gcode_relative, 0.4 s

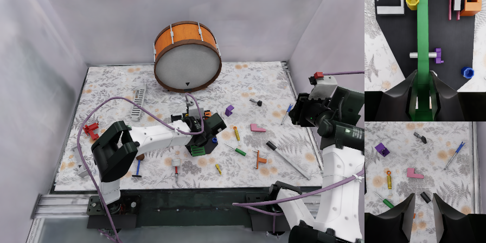R 256 -355 261, 82 1 -57, 1 -100 0, 25. L 271 -13 83, 67 7 -74, 12 -99 2, 16. Camera -126 23 853, 51 2 -86, 0 -100 -2

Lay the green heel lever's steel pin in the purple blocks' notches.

T1 G91 G1 X0.0 Y0.0 Z0.0 A0.0 B0.0 C0.0 S25.0
T2 G91 G1 X-1.9 Y-8.1 Z-10.9 A0.4 B-0.2 C-0.5 S0.0
